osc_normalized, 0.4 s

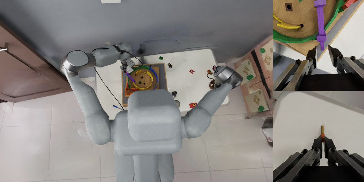R 295 -667 12, -33 -14 -93, -40 92 0, 8. L 501 111 181, 4 3 -100, -59 81 0, 25. Camera -43 50 1316, 31 -1 -95, -5 -100 0

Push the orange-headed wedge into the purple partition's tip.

[0.062, 0.090, 0.232, 0.000, 0.000, 0.000, 1.00, 0.000, 0.000, 0.000, 0.000, 0.000, 0.000, 0.47]
